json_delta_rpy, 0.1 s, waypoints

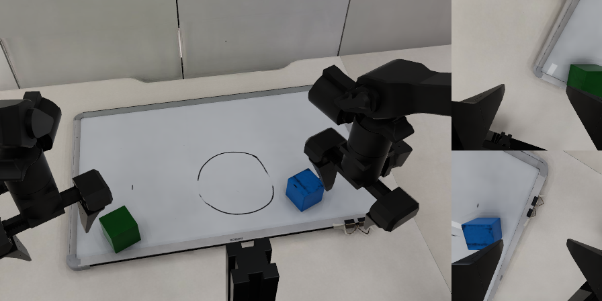R 245 -189 85, 0 1 -100, -91 -41 0, 86. L 258 271 78, -4 1 -100, 41 -91 -3, 86. Camera -163 79 709, 66 -11 -74, -16 -99 0

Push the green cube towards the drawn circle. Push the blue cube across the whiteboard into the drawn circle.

{"right": {"position": {"x": -4.7, "y": 0.9, "z": -4.0}, "rotation": {"roll": -0.5, "pitch": 1.0, "yaw": -1.7}}, "left": {"position": {"x": -0.4, "y": 0.0, "z": -0.2}, "rotation": {"roll": -0.2, "pitch": 0.2, "yaw": 0.1}}}
